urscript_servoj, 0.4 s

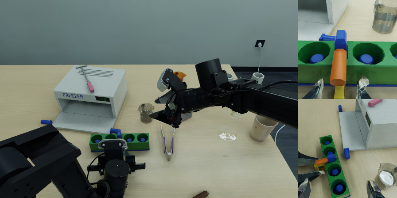R joints 24 106 85 -17 -41 -30, 416 4 185, 25 84 -48, 96 -28 0, 64. L joints -42 115 30 66 -41 -13, 374 126 27, 96 3 -29, 3 -100 0, 39. Camera -34 30 605, 76 0 -65, -1 -100 0
servoj([0.4106, 1.8543, 1.4777, -0.3002, -0.7208, -0.5314]) # right
rq_move(68) # right
servoj([-0.7283, 2.0025, 0.5156, 1.1438, -0.7120, -0.2237]) # left
rq_move(142) # left

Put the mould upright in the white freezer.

rq_move(65) # right
servoj([-0.7283, 2.0058, 0.5217, 1.1421, -0.7116, -0.2237]) # left
rq_move(255) # left
